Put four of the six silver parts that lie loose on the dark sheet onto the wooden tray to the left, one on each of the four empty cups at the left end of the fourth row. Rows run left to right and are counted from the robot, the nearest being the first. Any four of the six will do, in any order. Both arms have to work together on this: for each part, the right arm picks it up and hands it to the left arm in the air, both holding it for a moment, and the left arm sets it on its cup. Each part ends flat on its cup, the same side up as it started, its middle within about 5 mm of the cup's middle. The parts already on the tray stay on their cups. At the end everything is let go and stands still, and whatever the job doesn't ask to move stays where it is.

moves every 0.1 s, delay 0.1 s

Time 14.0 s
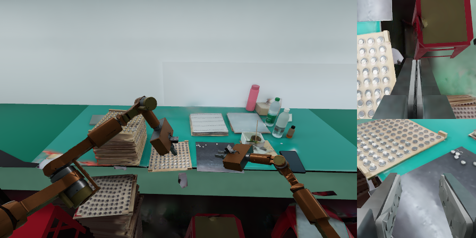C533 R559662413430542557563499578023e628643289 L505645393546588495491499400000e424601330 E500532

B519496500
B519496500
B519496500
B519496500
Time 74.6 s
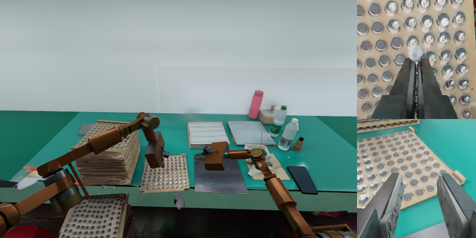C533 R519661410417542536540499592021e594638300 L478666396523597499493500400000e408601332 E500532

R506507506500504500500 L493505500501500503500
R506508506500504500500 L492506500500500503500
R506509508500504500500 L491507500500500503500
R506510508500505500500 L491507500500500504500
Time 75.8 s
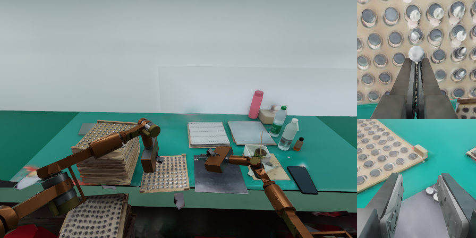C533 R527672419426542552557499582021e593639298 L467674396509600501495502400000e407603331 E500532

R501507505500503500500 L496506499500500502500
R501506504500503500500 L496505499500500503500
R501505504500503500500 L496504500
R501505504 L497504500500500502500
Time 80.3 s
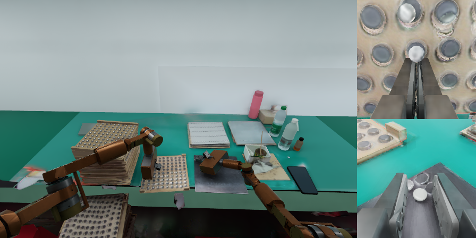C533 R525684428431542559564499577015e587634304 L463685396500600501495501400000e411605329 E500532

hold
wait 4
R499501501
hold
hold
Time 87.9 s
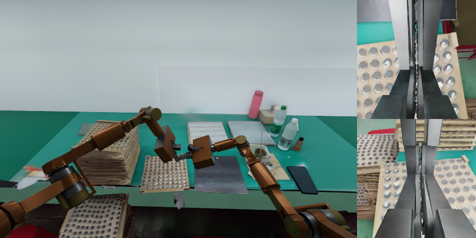C533 R498650396410543507507500600000e585629310 L497655396546589497493500400000e412599332 E500532

R504499500
R503499500
hold
hold
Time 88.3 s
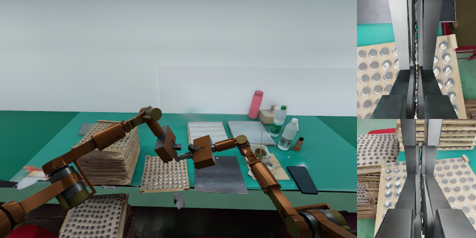C533 R499650396410543506507500600000e585629310 L498655395546589496493500400000e412599332 E500532

hold
hold
R500499500500500500520
R500500500501500500520
R500501500500501500507
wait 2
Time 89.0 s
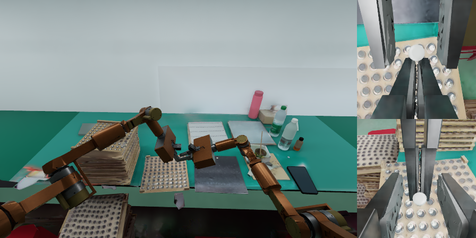C533 R499649396410542507507500600021e585629309 L498655395546589496493500400000e412599332 E500532

hold
R506497499 L496503501
R511495499 L492504501
R509497500 L494503500
R509501503500502500500 L493504500500500501500
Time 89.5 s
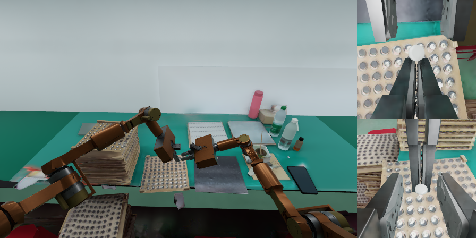C533 R501648395410543507507500600021e586630309 L497655396546589497493500400000e411600332 E500532

R511504505500504500500 L491505500500500503500
R512506505500505500500 L489505500500500503500
R512506505500505500500 L490505500500500503500
R512506506500505500500 L490505500500500504500
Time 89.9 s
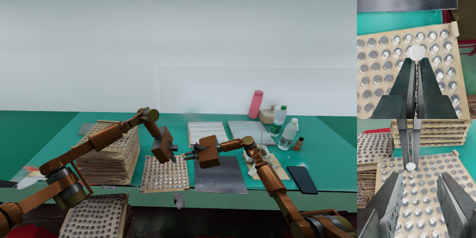C533 R505649397410542511512499599021e588631307 L493656396544590497492500400000e410600332 E500532

R512505506500505500500 L490505500500500503500
R512505505500506500500 L489505500500500503500
R509505504500504500500 L492504500
R508506505499504500500 L493504500500500503500
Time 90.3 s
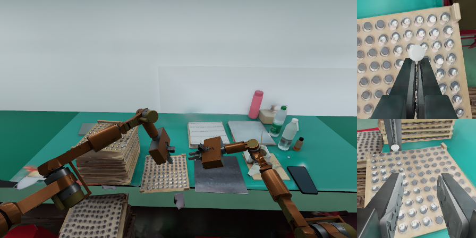C533 R510651399411542518520499598021e591634304 L489659396539592497492500400000e409601332 E500532

R509506506499505500500 L491505500500500504500
R510507506500505500500 L490505500500500503500
R511508507500505500500 L490505500500499503500
R511508507500505500500 L490505500500499503500
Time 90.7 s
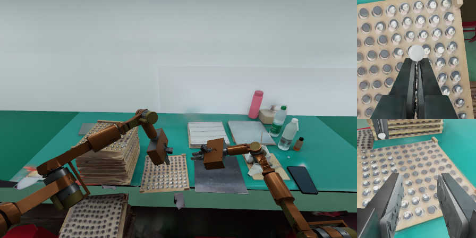C533 R514654402413542524527500596021e592636302 L485661396535594497492500400000e408601332 E500532

R510508507500505500500 L490505500500500503500
R510508506500505500500 L490506500500500504500
R509506505500504500500 L492505500
R508506505500504500500 L492504500500500502500
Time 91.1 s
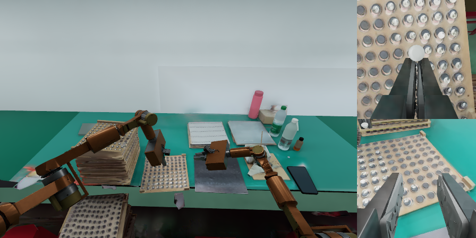C533 R519657405415542531534499594021e593638300 L481663396530595497493499400000e406601332 E500532

R509507507500505500500 L490505499501500503500
R510508507499506500500 L490505499501500504500
R510508507499505500500 L490506500500500504500
R510508507500505500500 L491506500500500503500
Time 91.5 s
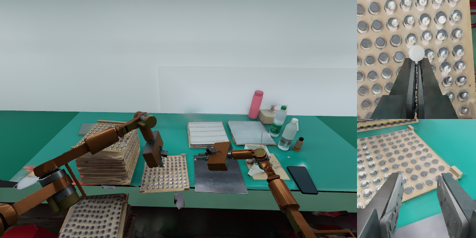C533 R523660408417543537540500591021e594639298 L477665396525597498493500400000e405602332 E500532

R510508507500505500500 L491505500500500503500
R509508506500505500500 L490506500500500503500
R508507505500504500500 L492505500500499503500
R508507506500504501500 L492505499500499503500
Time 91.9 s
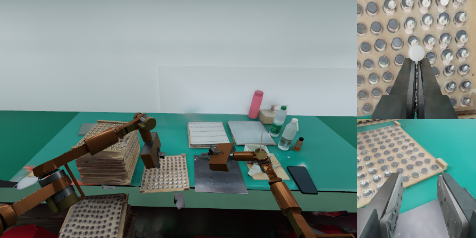C533 R527662411420542542546499589021e595640296 L473667396521598498493500400000e404602332 E500532

R508508507500505500500 L491505499500500503500
R508509507500505500500 L491506500500500503500
R509508507500505500500 L491506500500500503500
R509508507500505500500 L491506500500500503500
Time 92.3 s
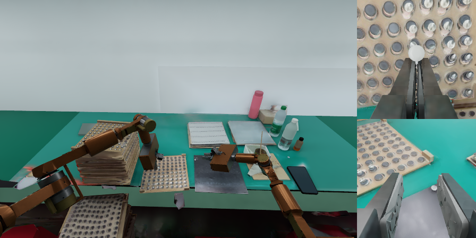C533 R531665415423542549553498585021e596641295 L469669396516599499493500400000e404603331 E500532

R509509506500505500500 L490506500500500503500
R509509507499505500500 L490506499500500504500
R507507506499504500500 L492505500500500503500
R505507506500505500500 L494505500500500502500
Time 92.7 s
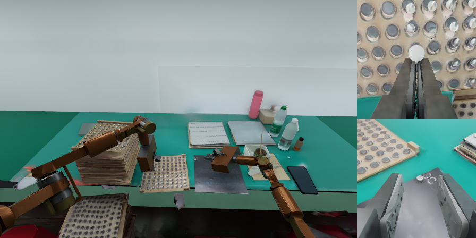C533 R535669417427542554559499581021e595642294 L465672396511599499493499400000e403603331 E500532

R505509507500505500500 L493507500501500503500
R505509507500504500500 L493507500501500503500
R504508506500504501500 L494506499500500503500
R504507505500504501500 L494505499
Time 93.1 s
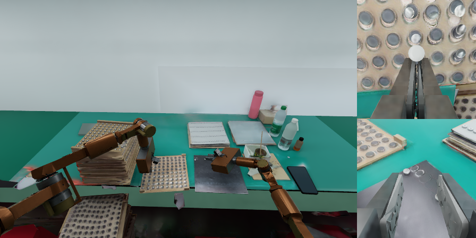C533 R537673420431542559564499577021e595642293 L462675396507600500493500400000e403604331 E500532

R503506505500503500500 L495505500500499502500
R503506504500503500500 L496505500
R503505504500503500500 L496504500500500502500
R503505504500503500500 L496503500
